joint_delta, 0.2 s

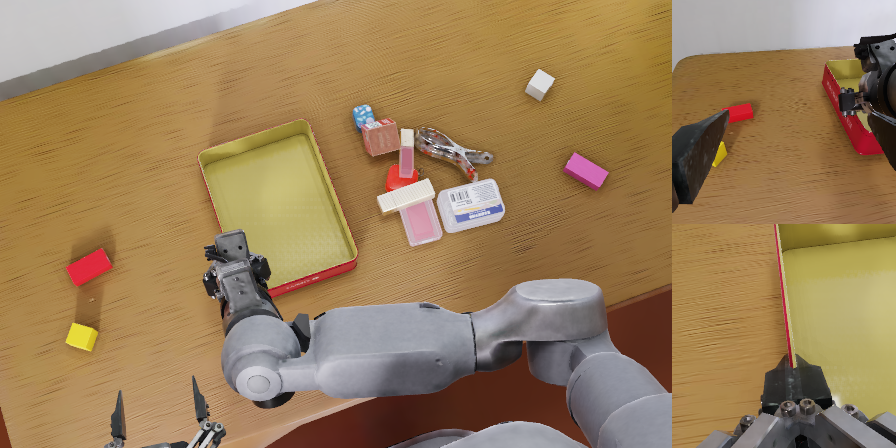R joints -30 81 -46 87 74 -9 75, 493 84 37, 72 1 -69, 0 -100 -1, 3. L joints 127 -75 -34 -135 -8 -7 1, 296 215 204, 95 -14 -29, -14 -99 -1, 88. Camera 110 50 1290, 27 -10 -96, -34 -94 0

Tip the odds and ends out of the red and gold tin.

R498503497490496504496497
